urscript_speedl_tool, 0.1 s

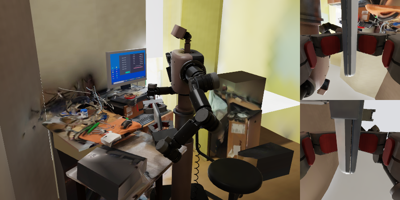R 40 665 1603, 9 -13 -99, 99 -13 11, 0. L 55 711 1534, -17 2 99, -98 11 -17, 0. Camera 919, 0 34 94, 100 0 0

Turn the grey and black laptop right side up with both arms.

speedl(in_tool([-0.012, -0.055, 0.003, 0.29, -0.03, 0.44]), a=5) # right
rq_move(255) # right
speedl(in_tool([-0.018, 0.035, -0.007, -0.17, 0.00, -0.41]), a=5) # left
rq_move(255) # left
